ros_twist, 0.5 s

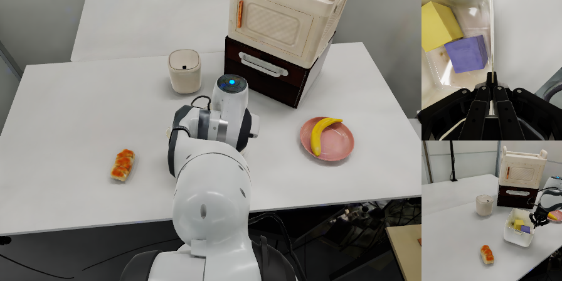R 384 -12 116, 6 4 -100, -83 -56 -8, 3. Camera -123 36 944, 56 -1 -83, -3 -100 -1

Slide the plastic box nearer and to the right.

twist: {linear: {x: -0.063, y: -0.102, z: 0.022}, angular: {x: -0.01, y: 0.00, z: 0.00}}
gripper: {position: 0.000}
